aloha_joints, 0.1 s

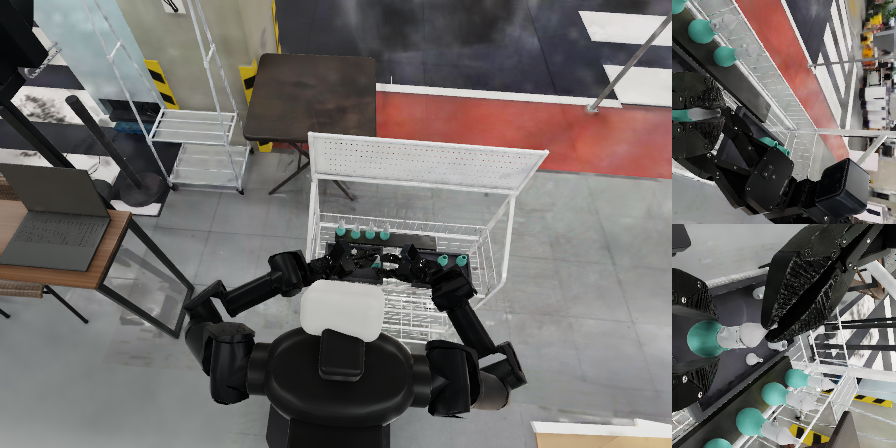R joints -7 -43 19 -110 -15 33 46, 448 -123 103, 35 73 -59, 90 -43 0, 37. L joints -34 37 -58 -117 47 33 4, 441 -107 185, 46 -78 -41, -86 -51 1, 7. Camera -101 12 1335, 50 2 -87, 7 -100 2
[-0.586, 0.640, -1.004, -2.034, 0.824, 0.574, 0.062, 0.07, -0.116, -0.743, 0.339, -1.913, -0.265, 0.568, 0.794, 0.40]

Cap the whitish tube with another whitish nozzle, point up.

[-0.651, 0.605, -0.989, -2.052, 0.896, 0.725, 0.111, 0.00, -0.116, -0.743, 0.339, -1.913, -0.265, 0.568, 0.794, 0.00]
